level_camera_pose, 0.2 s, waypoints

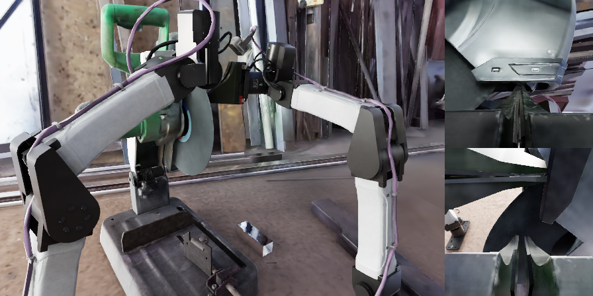R -33 128 703, -95 -5 -30, -30 4 95, 7. L -45 52 705, -27 1 96, -1 -100 1, 0. Camera 577, 0 35 94, 100 -1 0
R492532426405495470470504595007 L489513426473501596499400501000

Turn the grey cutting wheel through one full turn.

R490533421404495472472502596006
